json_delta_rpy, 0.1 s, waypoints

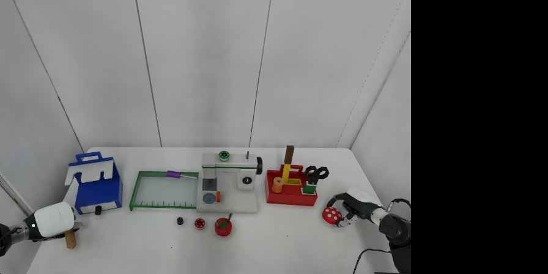R 478 -429 33, -1 70 -71, 100 0 -1, 58, tips -62 113 176, -56 194 166, -41 122 106, -59 127 97, -85 124 93. L 414 461 39, 30 16 -94, 48 -88 0, 26, tips -6 129 185, -6 175 180, 5 124 115, 24 130 113, 45 130 116. Camera 9 5 828, 74 1 -67, 0 -100 -1

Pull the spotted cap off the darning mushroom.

{"right": {"position": {"x": 1.4, "y": 0.3, "z": 2.3}, "rotation": {"roll": 0.2, "pitch": -0.6, "yaw": 0.1}, "grip": 0.12, "index": {"index_x": 0.0, "index_y": -0.1, "index_z": 0.0}, "little": {"little_x": 0.0, "little_y": 0.0, "little_z": -0.1}}, "left": {"position": {"x": -0.4, "y": 0.6, "z": 1.0}, "rotation": {"roll": 0.3, "pitch": -0.2, "yaw": 0.0}, "grip": 0.00, "thumb": {"thumb_x": 0.0, "thumb_y": -0.1, "thumb_z": 0.0}}}
